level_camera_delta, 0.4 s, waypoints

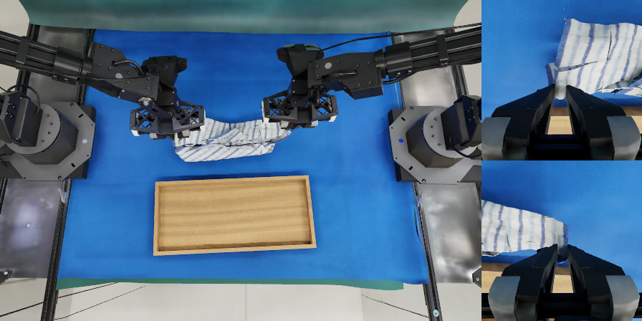R 120 691 295, -6 100 2, 100 6 7, 8. L -141 705 274, 1 100 0, 100 -1 7, 9. Camera 790, 1 96 29, 100 -1 0

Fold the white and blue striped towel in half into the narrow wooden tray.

R506505477500501498492 L502496483500502499491
